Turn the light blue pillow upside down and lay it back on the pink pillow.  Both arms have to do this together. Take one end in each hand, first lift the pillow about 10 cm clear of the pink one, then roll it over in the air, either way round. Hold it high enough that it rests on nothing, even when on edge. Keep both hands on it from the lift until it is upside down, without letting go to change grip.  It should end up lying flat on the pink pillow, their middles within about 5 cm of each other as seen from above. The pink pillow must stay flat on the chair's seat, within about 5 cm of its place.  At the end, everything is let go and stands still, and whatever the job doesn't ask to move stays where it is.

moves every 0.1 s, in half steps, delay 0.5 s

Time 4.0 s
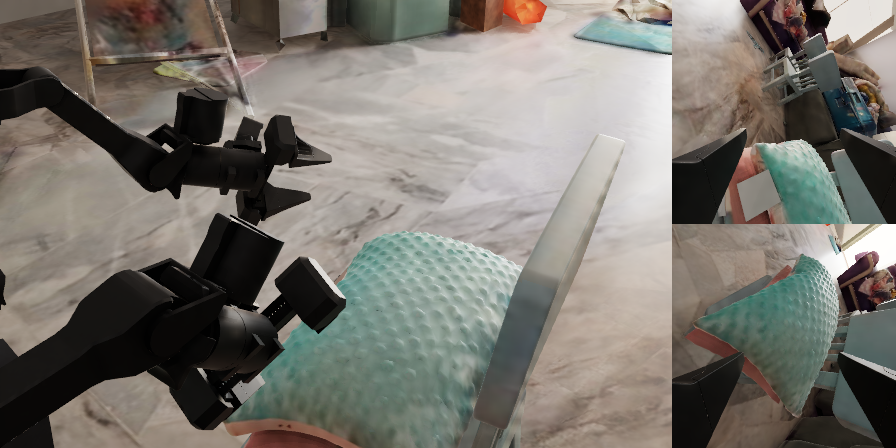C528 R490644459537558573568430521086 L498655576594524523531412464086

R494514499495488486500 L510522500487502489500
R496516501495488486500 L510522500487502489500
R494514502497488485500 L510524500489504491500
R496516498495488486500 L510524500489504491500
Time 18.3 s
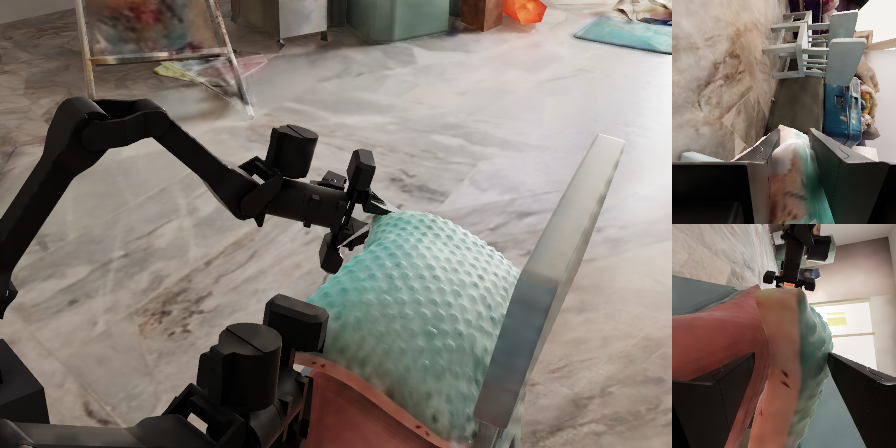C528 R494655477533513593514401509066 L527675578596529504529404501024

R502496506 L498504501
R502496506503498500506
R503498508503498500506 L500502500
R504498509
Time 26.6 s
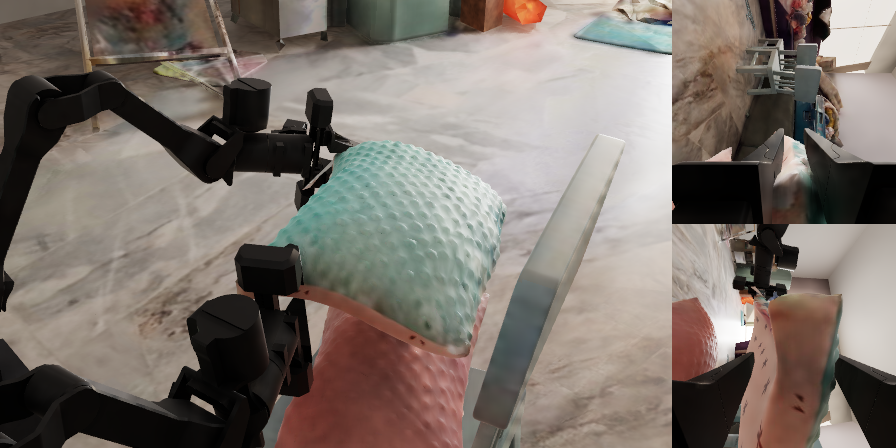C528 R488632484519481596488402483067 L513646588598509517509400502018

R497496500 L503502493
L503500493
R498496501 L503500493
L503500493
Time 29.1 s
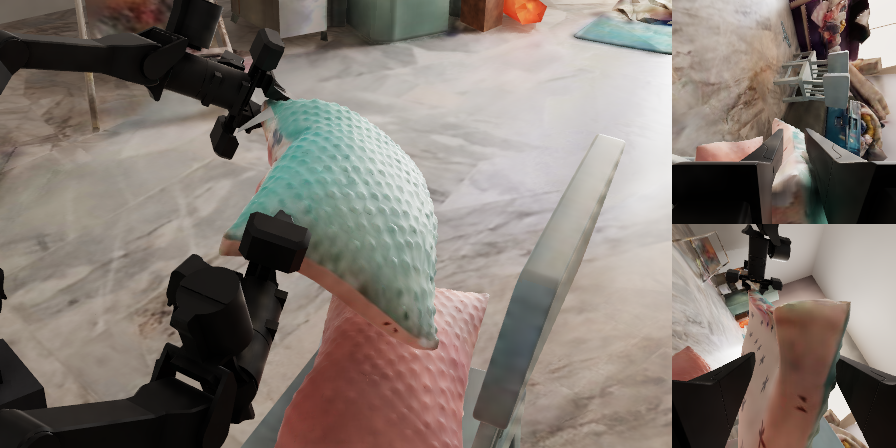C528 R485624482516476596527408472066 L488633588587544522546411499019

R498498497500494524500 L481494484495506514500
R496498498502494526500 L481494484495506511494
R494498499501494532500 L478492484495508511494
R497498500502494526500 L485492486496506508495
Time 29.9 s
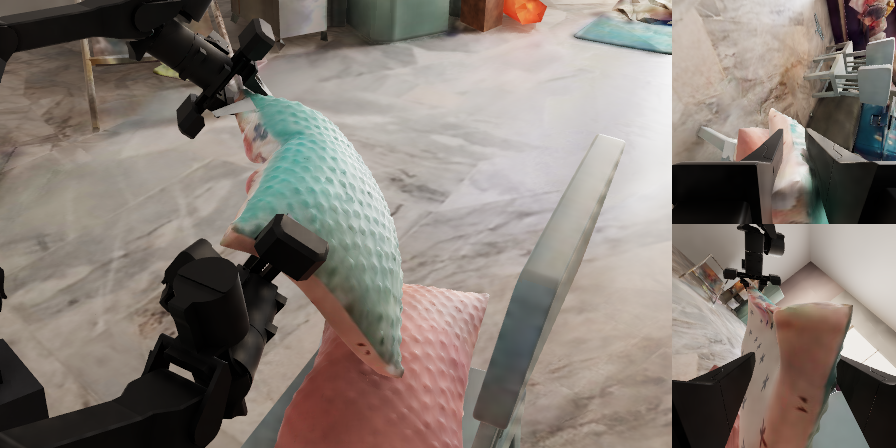C528 R485624481518481597558423474066 L478632585574566517566425501018

R497498500506492540500 L492484489497506507500
R497498500509492540500 L496486491499506506500
R497500500511490539504 L503486493501508504500
R497500500515490538500 L508484494500508503500
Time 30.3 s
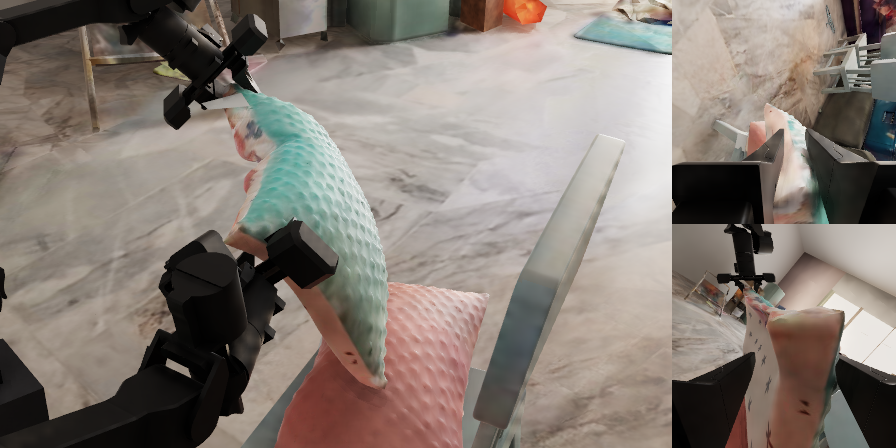C528 R485625481519482597574438474066 L474630584570571513571430500017

R500502500515490538500 L509484496501508502500
R498500501515490538500 L511484495503508500500
R500500500511490539500 L512488496501508502500
R501504502508490541500 L514488495500508500500
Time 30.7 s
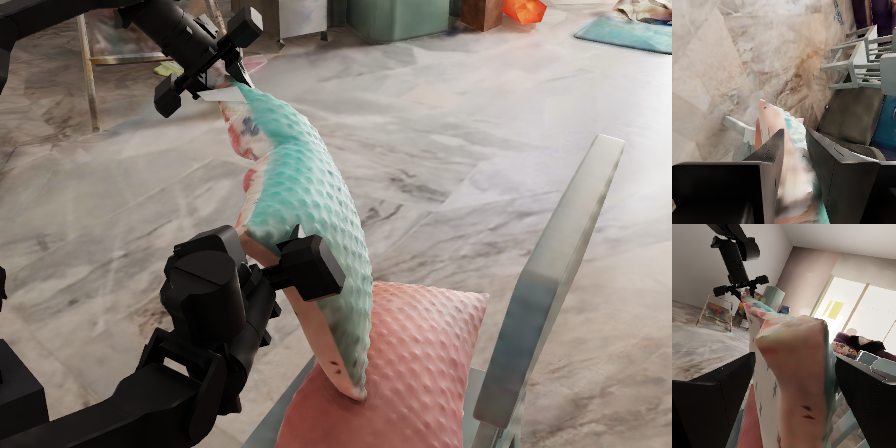C528 R485625480519481596589461475065 L472628583566575511575434499017

R502504503506492543500 L514490495498508501500
R501504504504492544500 L512492496498508501504
R501504504499492543500 L510494493498506501500
R500504503495492541500 L508500494498506501500
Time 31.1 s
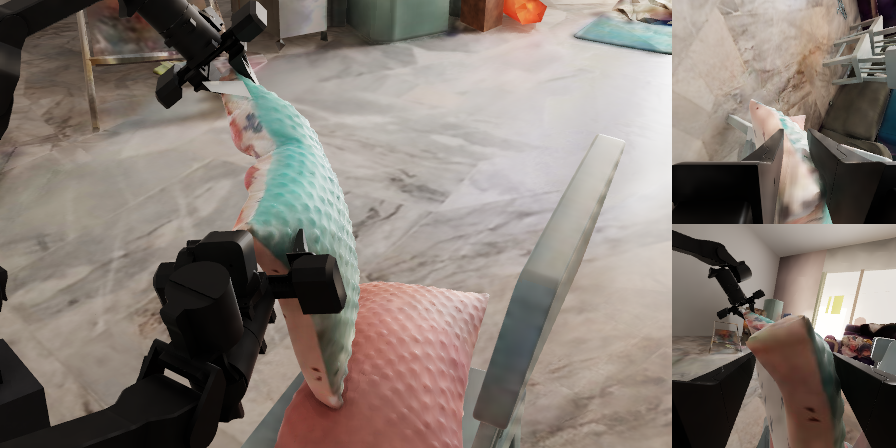C528 R485625480519475595596486477065 L473626584564576509577436495019

R500502503492492540500 L508502494498506501500
R501504504489494540500 L509502491496506501500
R501506504490494541500 L506506491494504502505
R501506504495496541500 L507506493494504502500
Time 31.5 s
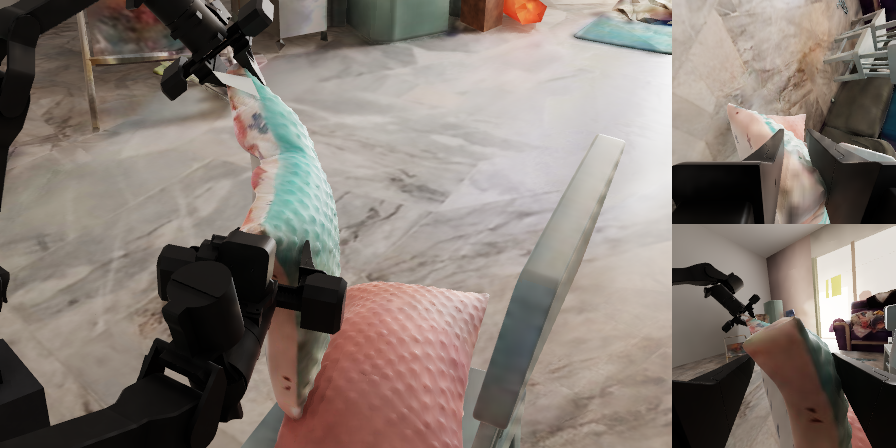C528 R487627480523480595597516480066 L475625585563577507578437493018

R501504504498498541500 L507510493494504502500
R502504503499498540500 L505512494494502502500
R502502503499498540500 L504516492494502502500
R504504505498500541500 L504516492492504503500
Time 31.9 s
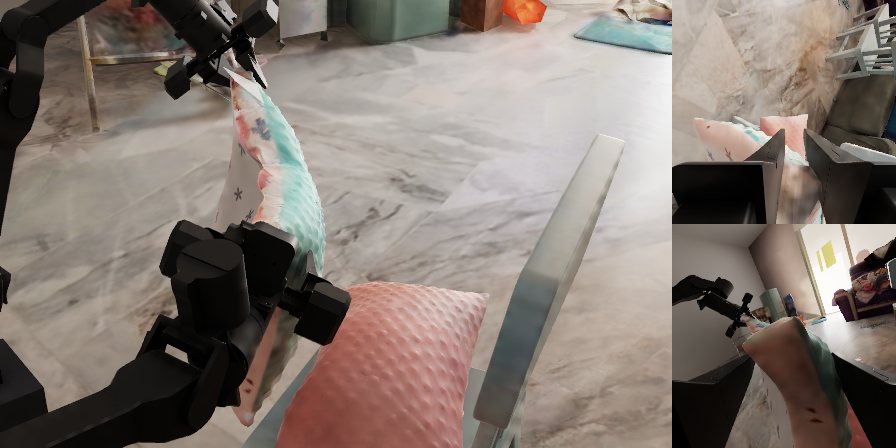C528 R487628481524492597589541481066 L475626586562578506578438492015

R501502504498500541500 L504518492491502504505
R501504504496500540500 L503518490490500503500
R500500503498500524500 L503512490493500500500
R500500503498500521500 L503512490492502503500
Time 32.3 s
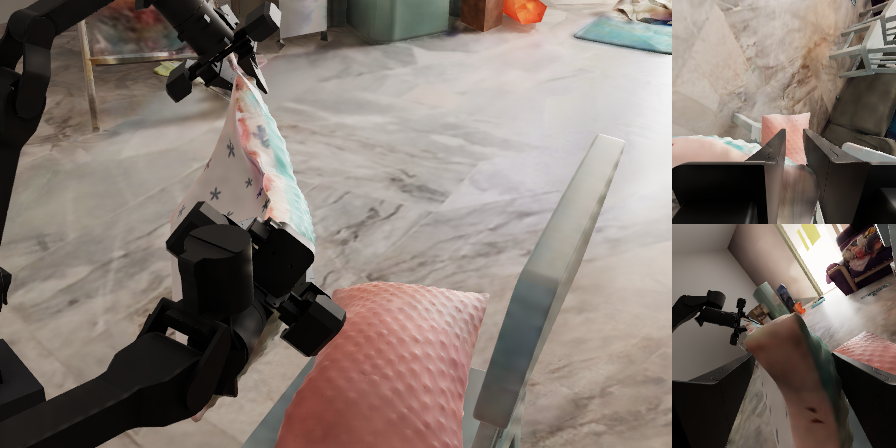C528 R487630481525500597574564480066 L476628586560580504580440493014

R500500503498500524500 L503512490492502503500
R500500503497500527500 L503510490492500503500
R498500504496500522500 L501512492492500503500
R498500504497500520500 L502510489492502503500
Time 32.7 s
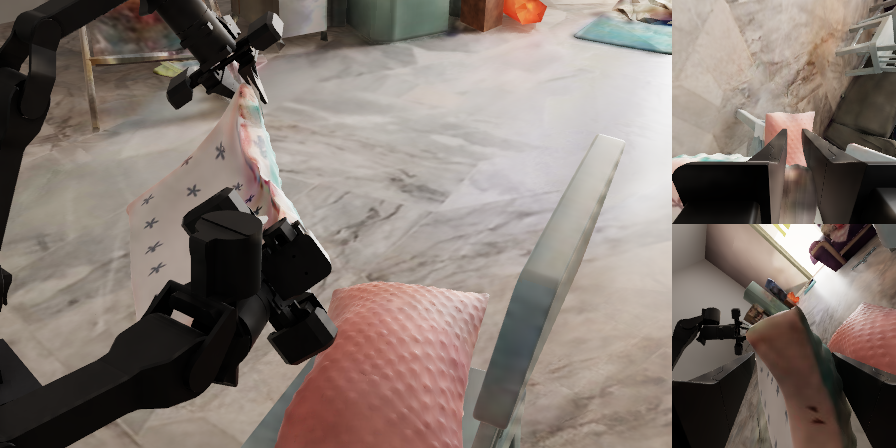C528 R487632481526510596555580477066 L475633586558581501581442496012

R498500504497500520500 L502512489492502503500
R500500503496500518500 L505508489494502502500
R497498502498500514500 L505506489
R498498504498500511500 L503506490496500501500
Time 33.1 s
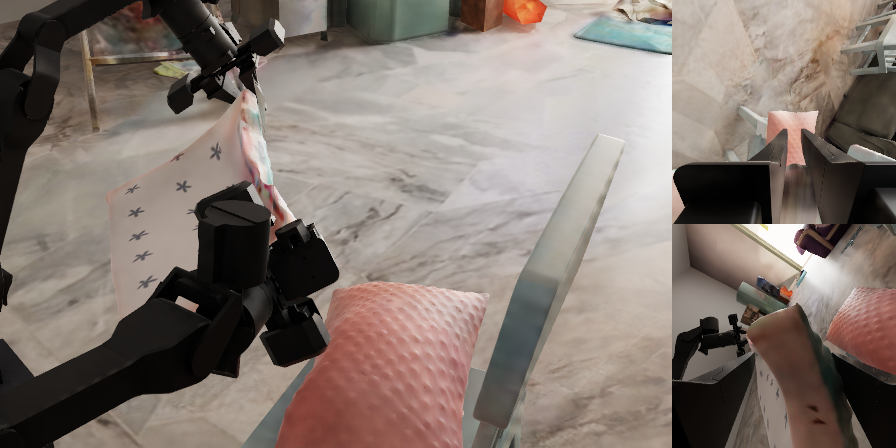C528 R487633481526516595542587474066 L475635587556583499583444499011

R498500504498500511500 L502508489494500502500
R500498503497500512500 L502508489494502502500
R498500501496500515500 L502506489494502502500
R497498502498500514500 L502508489495502504500
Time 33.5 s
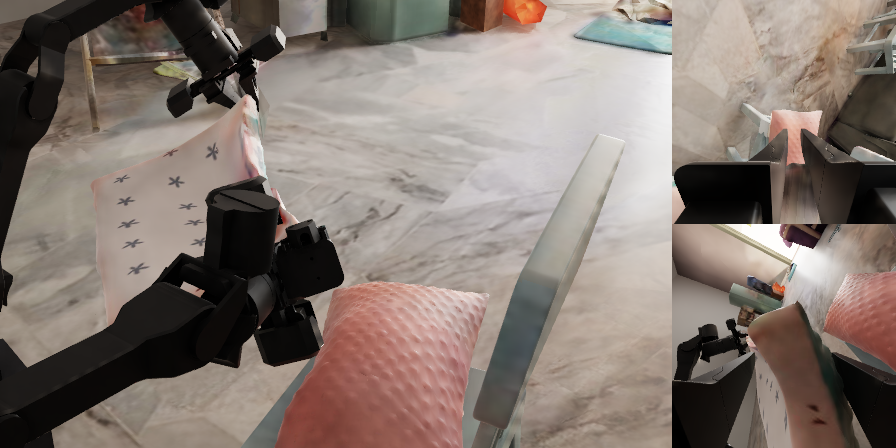C528 R487633482525522594531590470066 L475637587554584497584446501011

R498502504498500514500 L503508490495502504500
R500500503497502512500 L502508489494502502500
R500500503497502512500 L503508488494502502500
R497498502497500512500 L503508488
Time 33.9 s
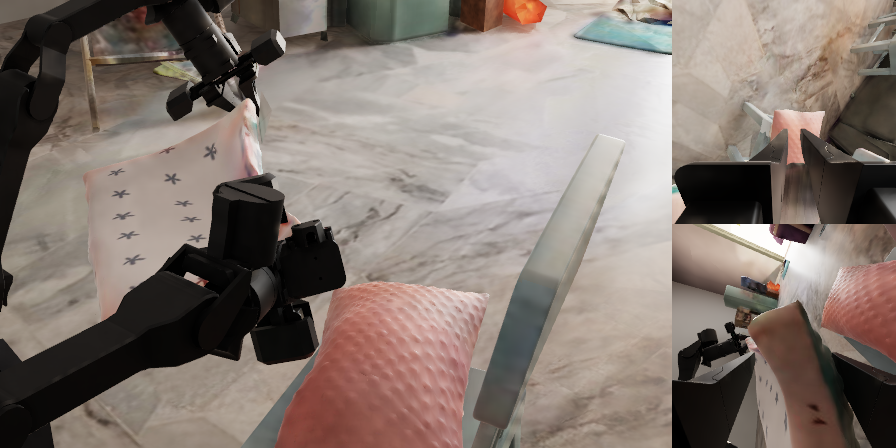C528 R487634482525527593523592468066 L474639587553585496585447503011

R497498502499500508500 L505502489
R497498502 L503500490
R498498504 L505496489
L503498488
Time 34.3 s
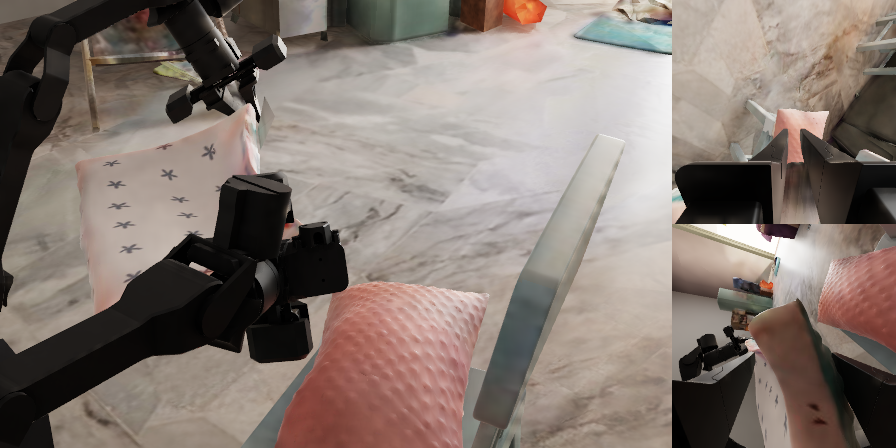C528 R487634482524531592514592465066 L473641586551586494586449504011

L505498489
L505498489
L505498489
R497498502 L505498489
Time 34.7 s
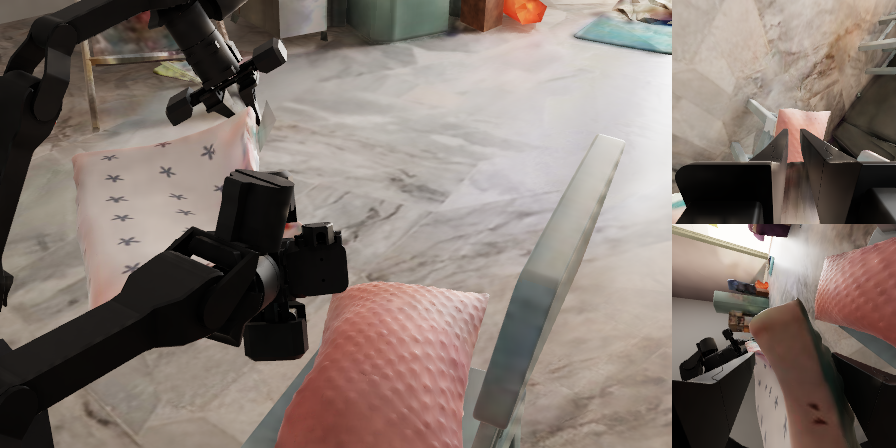C528 R487634482524533591511593464066 L473641586551586494586450504010

R497498502 L503500488
R497498502 L505498489
R497498502 L505498489
R497498502 L505498489
R497498502 L503498488
R497498502 L505498489
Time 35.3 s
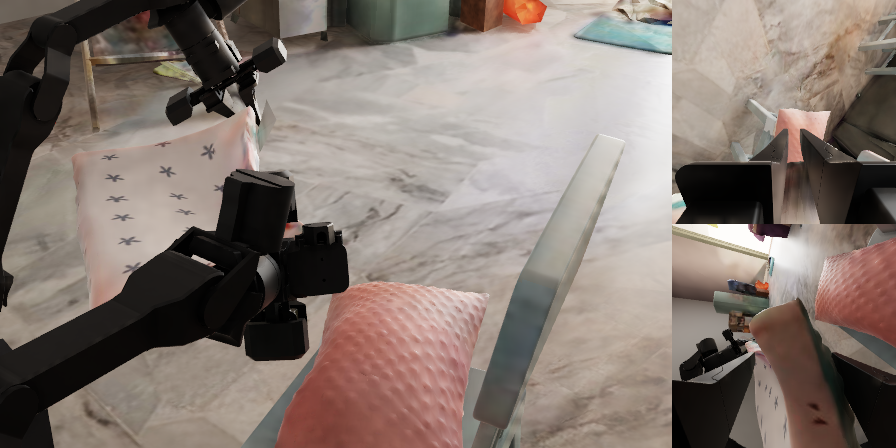C528 R487634482524533591511593464066 L473641586551586494586450504010

R497498502 L505498489
R497500502 L505496489
R497500502500498500490 L504492499499500498514
R498498501 L504484509502498496508
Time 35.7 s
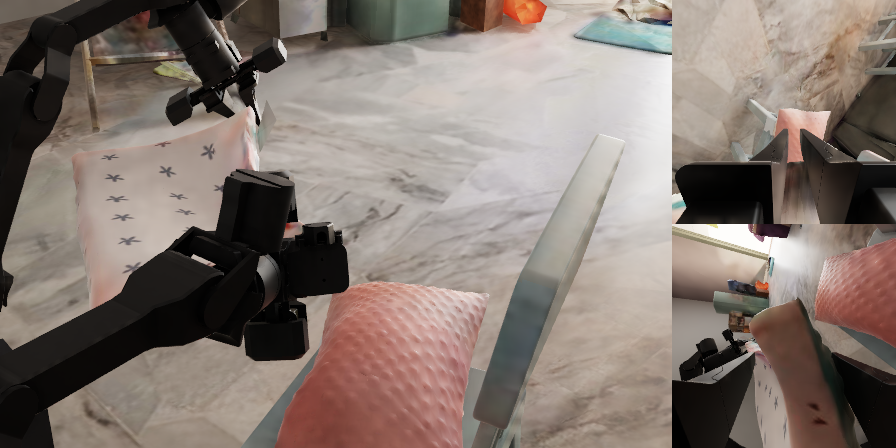C528 R487634482524533591511592463066 L473641586551586494586450504010

L504482512503498493500
R502498499503500500462 L498480514504496492520
R505500496501502502462 L495474511507496490526
R510500493500504500463 L494472512510496490509
R509498491500506500463 L493472515510496490500
R509498491500506500464 L493474515510496490500
R505498494 L496482508508498494500
